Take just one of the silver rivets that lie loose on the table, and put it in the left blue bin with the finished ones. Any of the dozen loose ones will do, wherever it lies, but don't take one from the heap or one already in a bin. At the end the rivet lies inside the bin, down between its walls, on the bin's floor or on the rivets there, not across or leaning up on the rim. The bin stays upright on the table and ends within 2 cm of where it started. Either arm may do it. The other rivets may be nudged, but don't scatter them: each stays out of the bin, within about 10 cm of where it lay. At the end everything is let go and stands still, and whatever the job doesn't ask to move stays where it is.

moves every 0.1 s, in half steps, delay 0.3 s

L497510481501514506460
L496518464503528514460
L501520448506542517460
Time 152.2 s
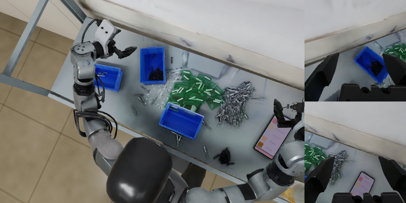C576 R573674275499560580600505497082e549668217 L452676331563559550565496424082e418670276

L507514445507546514476
L506514444507548514488
L502510445507546514500e464486469
L502512445507546514500e464482469
L505512446507548514500
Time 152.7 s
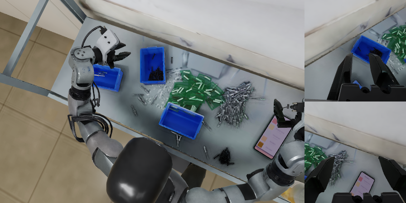C576 R573674275499560580600505497082e549668217 L450682324564567538548503412028e412671272

L508514449508546512500
L503512447507546514500
L500514446508546516500e479484475
L498514450509546518500e480480477
L499516449507546514500
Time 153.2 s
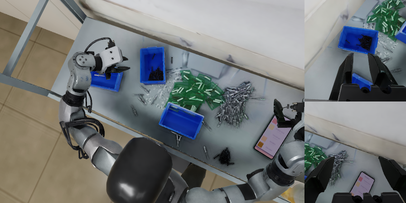C576 R573674275499560580600505497082e549668217 L450688312564575518516509402026e406670266

L503516452508544512500
L498520450507544514500
L495522453507544519500e488484484
L493524454507544519500e488478486
L497524453506544517500
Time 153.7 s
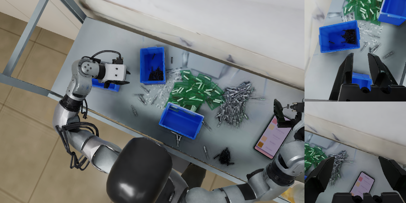C576 R573674275499560580600505497082e549668217 L449694301557582500483512402026e403668261

L503522456508544512500
L499526458508544516500
L493534459505542520500e496478493
L491538455503542521500e497470495
L496524473504528512500
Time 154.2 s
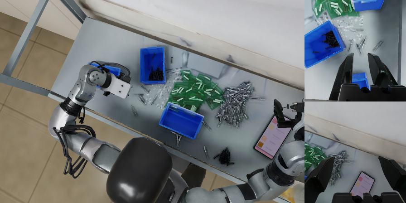C576 R573674275499560580600505497082e549668217 L448700291543589487451511413026e401666258

L505516482504526504500
L502520486504524507500
L497526479504526512500
L498518487504518507500e506474504
L500516491503514505500e507468505
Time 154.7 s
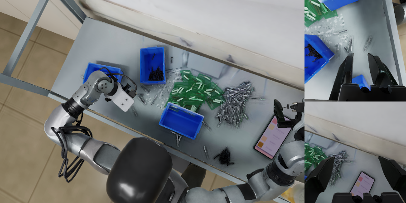C576 R573674275499560580600505497082e549668217 L446707283528594479430505428026e401662258

L503512496502512504500
L508510498502512499500
L502516495499512503500
L502516495499510503500
L501516493499510503500
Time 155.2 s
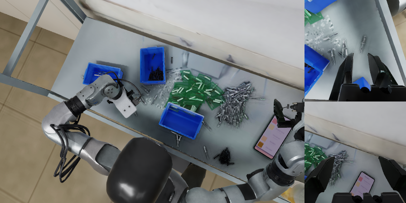C576 R573674275499560580600505497082e549668217 L445711281518596478420501440026e402657259

L500512496
L501506497
hold
hold
hold
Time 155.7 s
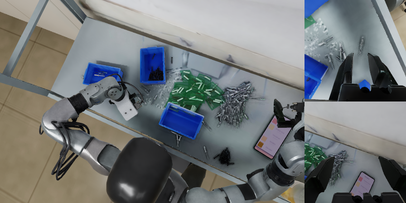C576 R573674275499560580600505497082e549668217 L445714279513596477415499447026e405652261

L505514487
L509524473500500500500
L510528466
L505518478
L502520490
L499522498
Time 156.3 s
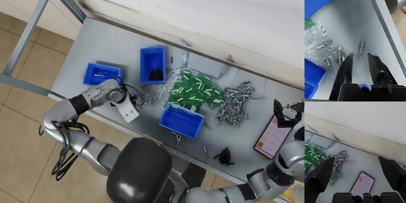C576 R573674275499560580600505497082e549668217 L446716277514596477416499446026e405652261

L498524496
L504520498
L504516498
L504516500
L505514502
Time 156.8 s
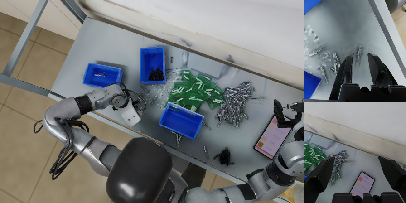C576 R573674275499560580600505497082e549668217 L446721275512597477415498447026e408649263

L505512502e504508507
L506504504e496512502
L506500508
L499500507
L497500504
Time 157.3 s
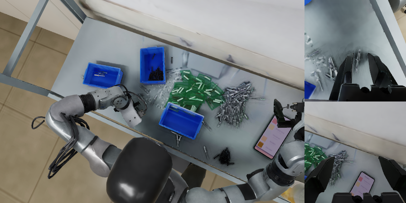C576 R573674275499560580600505497082e549668217 L446724274512596476415497447026e411648265

hold
hold
hold
hold
L500500500500502500474
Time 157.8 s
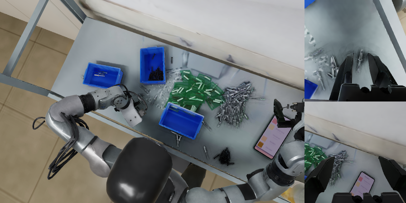C576 R573674275499560580600505497082e549668217 L447725274514596477416499447026e410649265

L500500500500502500474
L500500500500500500487
hold
hold
hold
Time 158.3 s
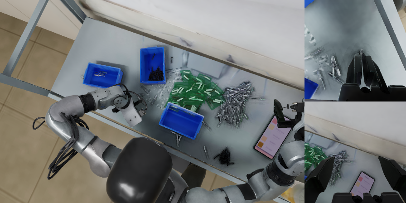C576 R573674275499560580600505497082e549668217 L447725275514596477415500447004e410649265

L498472501
L496446502
L484422512
L469414518496504506497
L473440518498504505497
L486470512
L498490501
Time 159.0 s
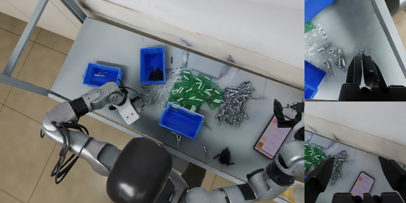C576 R573674275499560580600505497082e549668217 L446715277516596478416501446004e403655260

L502496499
L502496499
L502496499
hold
hold
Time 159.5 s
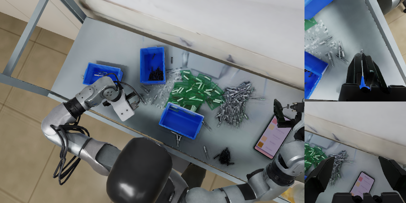C576 R573674275499560580600505497082e549668217 L444710279514596477415499447004e401658258

hold
hold
L484486521506494504497
L467474545511490508497
L458470559515486508497
L451478564517486512497
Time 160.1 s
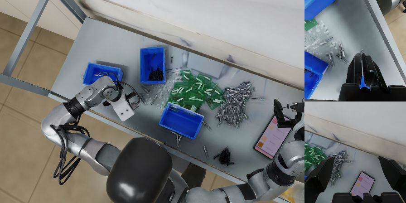C576 R573674275499560580600505497082e549668217 L444709279514596477415499447004e401658258

L448484566517486512497
L448488566517486512497
L448500566517486512497
L446512567515484513497
L448516566516486510497
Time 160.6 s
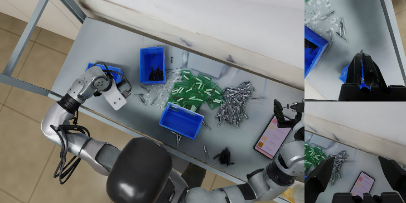C576 R573674275499560580600505497082e549668217 L435704291510599488421500439004e402657258

L450532561516484510497
L455544553515484508497
L463548547515486508497
L477532534511490504497
L487530524508492498497
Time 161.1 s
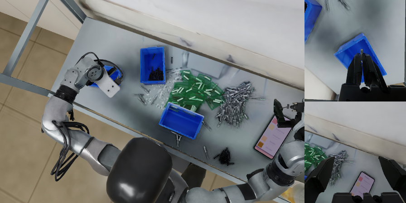C576 R573674275499560580600505497082e549668217 L424707304500600499427500432004e406652262

L490530516505494497497e507510510
L491532513505496497497e504514509
L498522519510498497497
L497514521509500500497
L494516514507498501497
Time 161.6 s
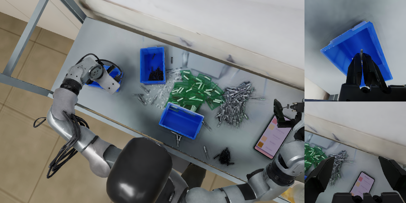C576 R573674275499560580600505497082e549668217 L419716308496600502431499428004e412649266

L490516512
L494516510504496498497
L491516509
L494510510e496512502
L495504507505496497497e489510496
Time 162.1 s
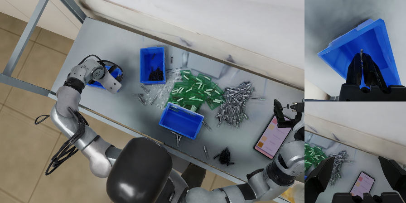C576 R573674275499560580600505497082e549668217 L419720310496600505431501428004e413650268

L495498509506498499497
L494496505
L491500500
L491500500
L491502500
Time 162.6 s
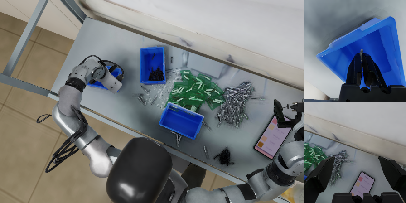C576 R573674275499560580600505497082e549668217 L420722311499600506431504427004e413652269

L494502501
L496500500
L496500500
hold
hold
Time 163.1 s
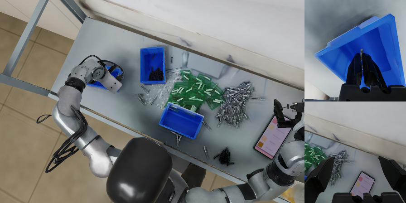C576 R573674275499560580600505497082e549668217 L419722311498600507431503427004e413652269

hold
hold
L501500502500500500516
L500500500500500500516
L500500500500500500511
hold
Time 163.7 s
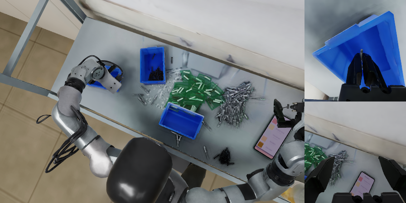C576 R573674275499560580600505497082e549668217 L419722311497600507432503427005e413652268

hold
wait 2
L502456499
L501410497
L500382491
L499382485496502504500
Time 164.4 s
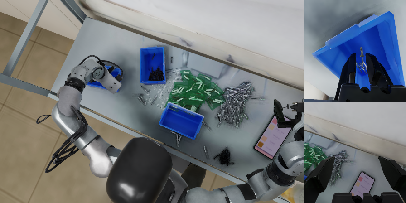C576 R573674275499560580600505497082e549668217 L419721311497600507432503427018e413652268

L499426489496502504500
L502466495497504504500
L500494496
L502496499
L503496501
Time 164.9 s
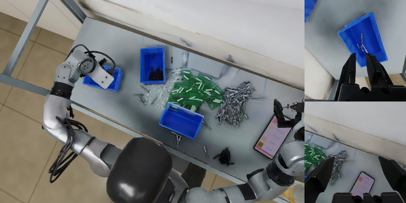C576 R573674275499560580600505497082e549668217 L419700311498600508432504426018e407650262

L504496500
hold
hold
hold
hold
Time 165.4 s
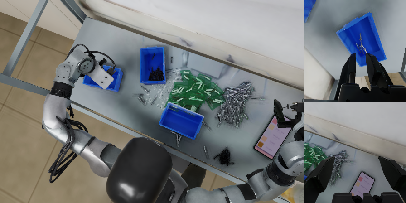C576 R573674275499560580600505497082e549668217 L419699311497600507432503427018e407650262

hold
hold
hold
hold
hold
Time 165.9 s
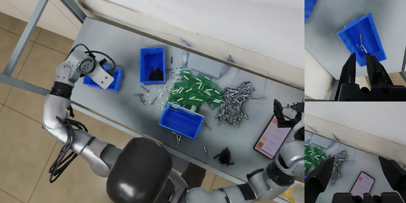C576 R573674275499560580600505497082e549668217 L419699311497600507431503427018e407650262

hold
hold
hold
hold
hold
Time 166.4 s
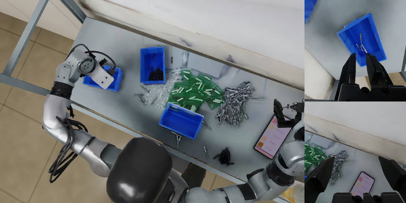C576 R573674275499560580600505497082e549668217 L419699311497600507431503427018e407650262

hold
hold
hold
hold
hold
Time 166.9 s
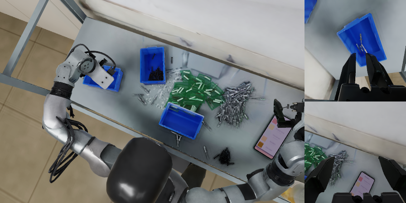C576 R573674275499560580600505497082e549668217 L419699311497600507431503427018e407650262

done
